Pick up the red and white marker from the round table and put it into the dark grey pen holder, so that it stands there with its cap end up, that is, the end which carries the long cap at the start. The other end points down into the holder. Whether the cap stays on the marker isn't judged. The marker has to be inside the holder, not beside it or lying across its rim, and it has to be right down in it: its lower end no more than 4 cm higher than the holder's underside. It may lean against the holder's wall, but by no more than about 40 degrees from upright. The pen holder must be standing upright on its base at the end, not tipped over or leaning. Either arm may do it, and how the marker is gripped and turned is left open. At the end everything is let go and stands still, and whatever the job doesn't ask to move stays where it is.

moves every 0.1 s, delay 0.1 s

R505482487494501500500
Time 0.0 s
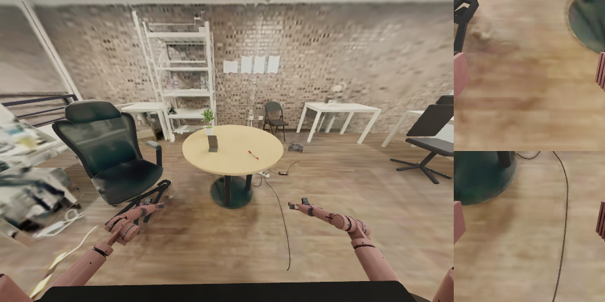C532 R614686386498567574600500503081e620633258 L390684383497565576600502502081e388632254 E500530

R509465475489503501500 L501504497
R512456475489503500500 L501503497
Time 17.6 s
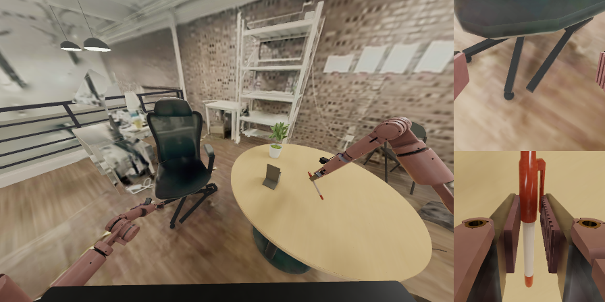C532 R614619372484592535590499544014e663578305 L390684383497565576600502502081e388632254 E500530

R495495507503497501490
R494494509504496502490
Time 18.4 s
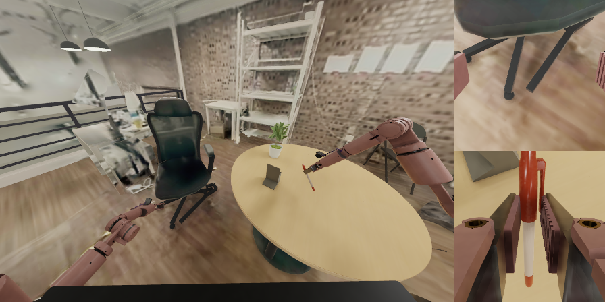C532 R607613381473586544584499554014e663579305 L390684383497565576600502502081e388632254 E500530

R493493510504496503490
R493493510504496503490
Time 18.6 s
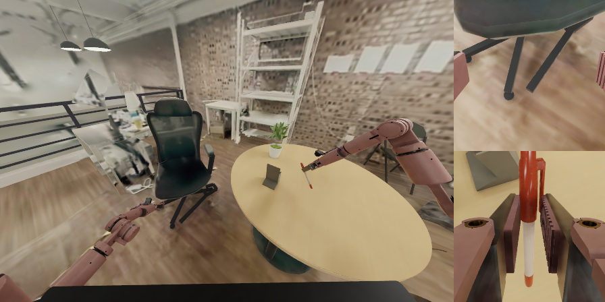C532 R605612383470584545583499556014e662580305 L390684383497565576600502502081e388632254 E500530

R493493510504496503490
R494495508504497502490
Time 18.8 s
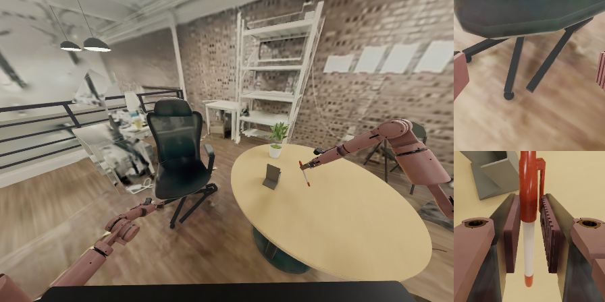C532 R604610385467582547581499559014e662581306 L390684383497565576600502502081e388632254 E500530

R489490514507494505490
R484483521510490508490
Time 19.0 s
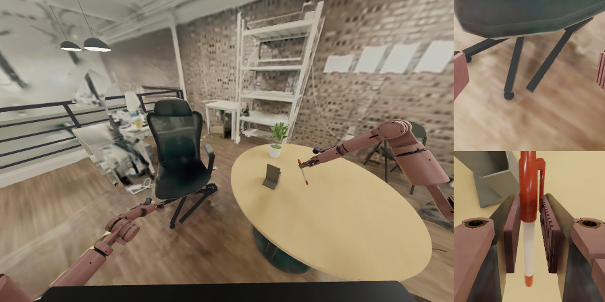C532 R602608387463579549579499562014e661582306 L390684383497565576600502502081e388632254 E500530

R485482521510489510490
R486483520510489511490
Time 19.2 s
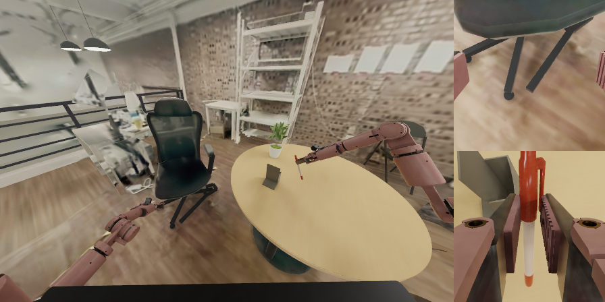C532 R598605392454572551573498568014e660584306 L390684383497565576600502502081e388632254 E500530

R492491511505494506490
R498498502
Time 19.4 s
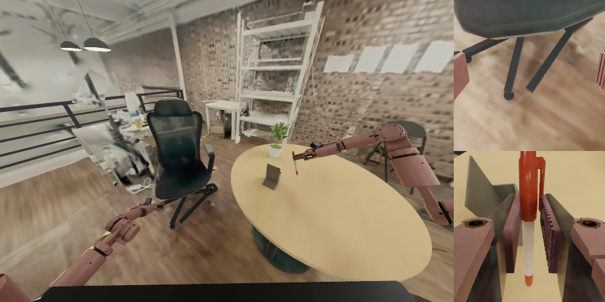C532 R596602395446566552568499573014e659586306 L390684383497565576600502502081e388632254 E500530

hold
hold
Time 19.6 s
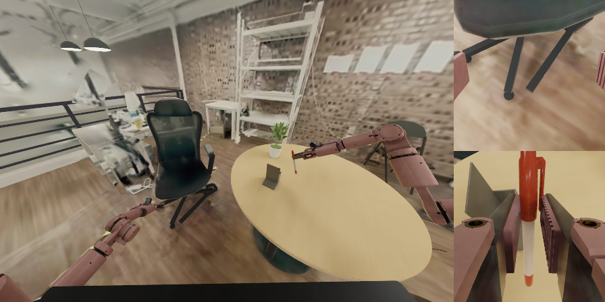C532 R595601396444565552568499574014e658587306 L390684383497565576600502502081e388632254 E500530

hold
R493500501503497502490
R487500501506494504490
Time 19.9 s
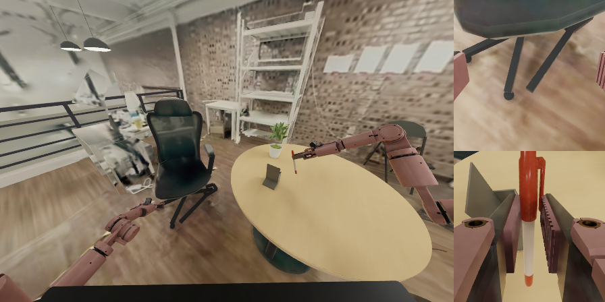C532 R595601396444564552567499574014e658587306 L390684383497565576600502502081e388632254 E500530

R486501501506493505490
R491501501503495503490
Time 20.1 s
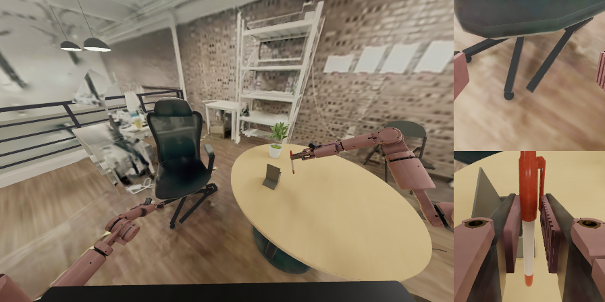C532 R592601396439560551563497578014e657590305 L390684383497565576600502502081e388632254 E500530

R490501501503495503490
R487500501506493504490
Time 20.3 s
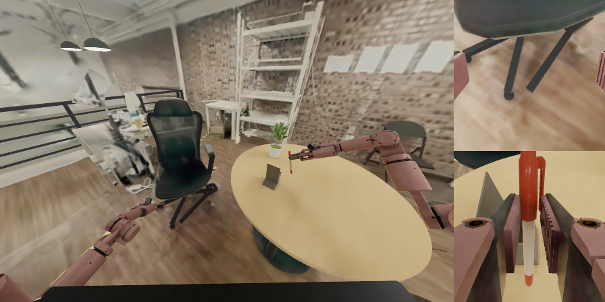C532 R590602396437559551561497579014e657591305 L390684383497565576600502502081e388632254 E500530

R486500501506493505490
R491500501504495503490
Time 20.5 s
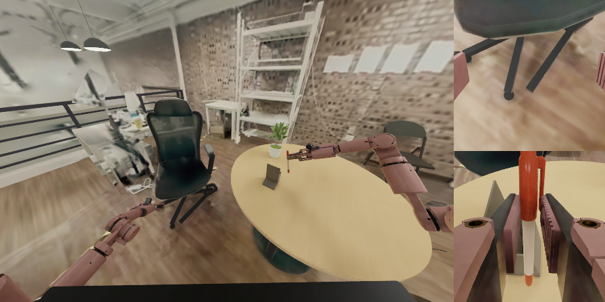C532 R587601396432555550557495582014e655594305 L390684383497565576600502502081e388632254 E500530

R490500501504495503490
R487500501506493504490
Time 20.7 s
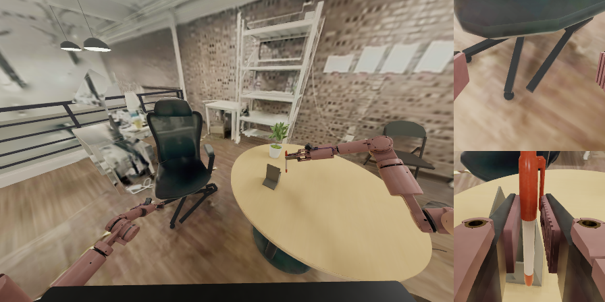C532 R585601396428550548552493585014e653596305 L390684383497565576600502502081e388632254 E500530

R485500501506493504490
R490500501503496503490
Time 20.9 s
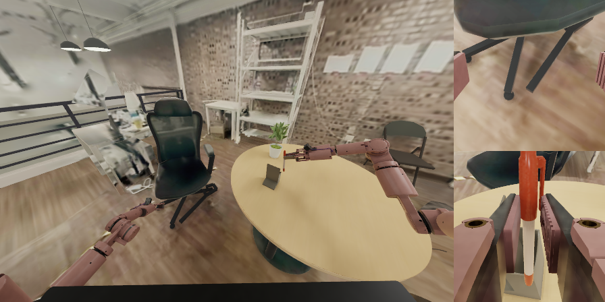C532 R583601397425547547549491587014e652597305 L390684383497565576600502502081e388632254 E500530

R490500500504495503490
R487500501506493504490
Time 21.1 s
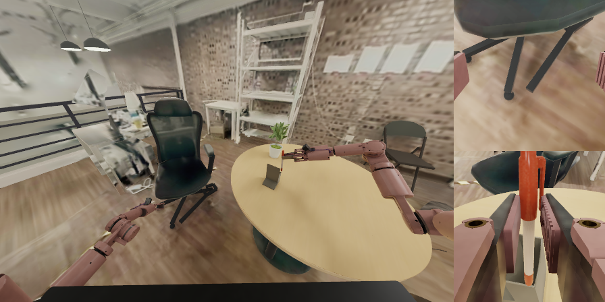C532 R581601397422544546546490588014e650598305 L390684383497565576600502502081e388632254 E500530

R485500501506493505490
R490499501504495503490
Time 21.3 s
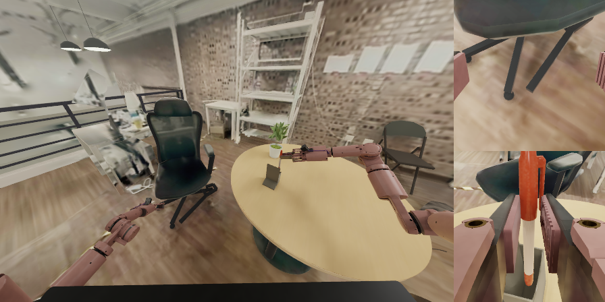C532 R577601397418538543541486590014e647600306 L390684383497565576600502502081e388632254 E500530

R492504501
R491508502
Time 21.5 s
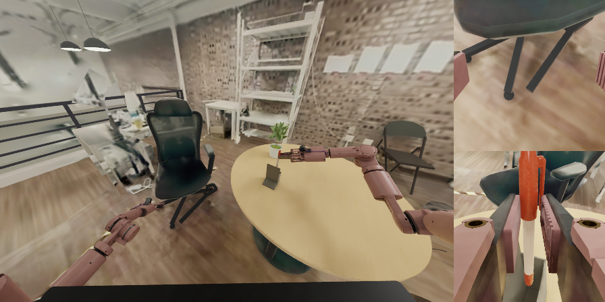C532 R575601397416535542539485591014e645601307 L390684383497565576600502502081e388632254 E500530

R490508502
R496510502
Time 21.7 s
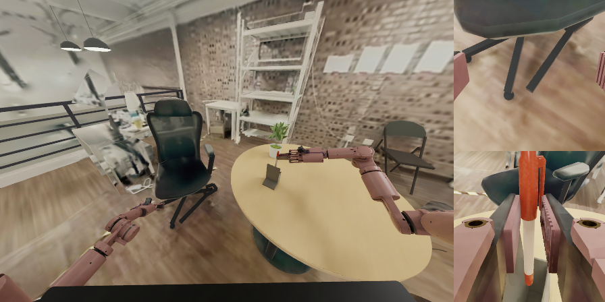C532 R574602397416535541538485591014e644601307 L390684383497565576600502502081e388632254 E500530

R500513501
R501514502
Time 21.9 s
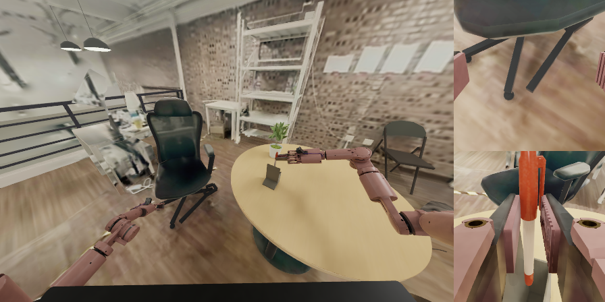C532 R572604398416535541538485591014e643602307 L390684383497565576600502502081e388632254 E500530

R501514502
R502514502
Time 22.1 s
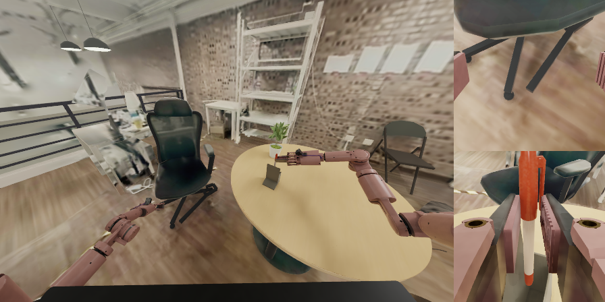C532 R573607398416535541538485591014e643603306 L390684383497565576600502502081e388632254 E500530

R502514502
R501514502
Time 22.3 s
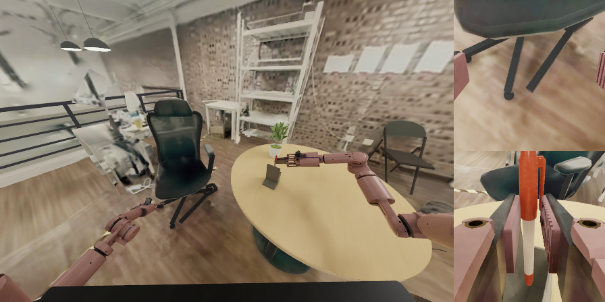C532 R573610399416535541538485591014e642604306 L390684383497565576600502502081e388632254 E500530

R501513501
R501508501
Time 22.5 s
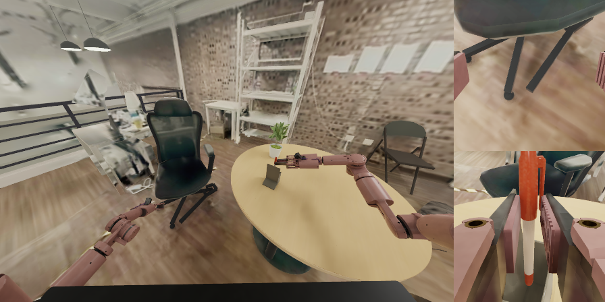C532 R573613399416535541538485591014e641605305 L390684383497565576600502502081e388632254 E500530

R501507501
R501509501
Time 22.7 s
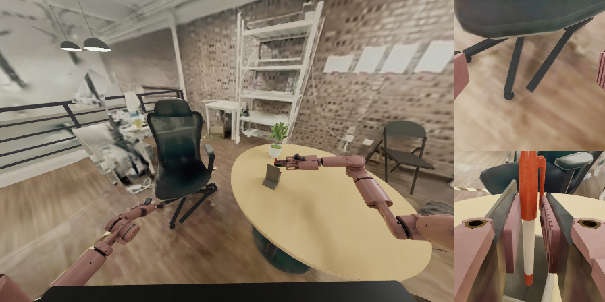C532 R574615399416535541538485591014e641605305 L390684383497565576600502502081e388632254 E500530

R501510501
R501509501
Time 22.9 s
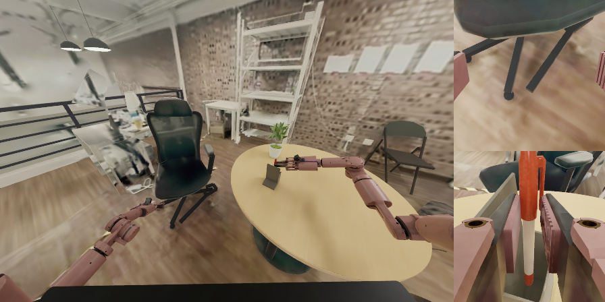C532 R574617400416535541538485591014e641606305 L390684383497565576600502502081e388632254 E500530

R501507501
R501507501
